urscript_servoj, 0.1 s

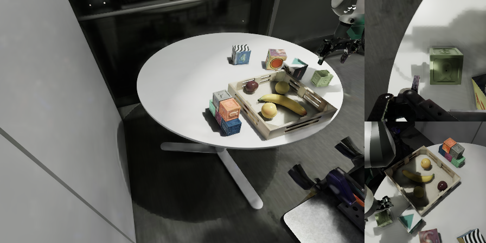R joints -17 34 -13 -108 11 140 -12, 549 -312 103, -1 0 -100, 39 92 0, 85. Camera 147 533 547, 65 -25 -72, -42 -90 -7
servoj([-0.3014, 0.5950, -0.2198, -1.8879, 0.1873, 2.4522, -0.2037])
rq_move(8)

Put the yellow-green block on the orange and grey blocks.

servoj([-0.3159, 0.6499, -0.2064, -1.8503, 0.1947, 2.4705, -0.2178])
rq_move(7)
